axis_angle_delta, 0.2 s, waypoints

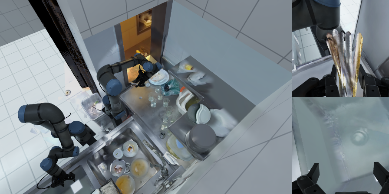R 263 -515 428, 45 -10 -89, -44 -89 -12, 88. L 95 474 607, -39 -61 -69, -86 52 2, 36. Camera 755 -151 1900, -33 39 -86, 75 66 1

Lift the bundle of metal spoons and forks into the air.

right position: 0.0 0.0 0.0; gripper: 8.8
left position: 0.1 -0.1 0.0; rotation: -0.88 0.45 0.13 0.2; gripper: 0.0
